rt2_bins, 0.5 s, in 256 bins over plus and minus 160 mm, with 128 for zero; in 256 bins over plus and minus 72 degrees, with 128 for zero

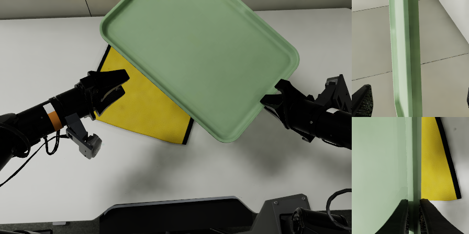R 249 -222 262, 56 52 -65, -44 -48 -76, 9. L 292 75 298, 46 -86 -21, 1 24 -97, 72. Camera 11 -16 962, 30 -2 -95, -6 -100 0

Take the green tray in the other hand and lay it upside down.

0 128 128 128 128 128 128 255 144 97 124 127 128 127 135
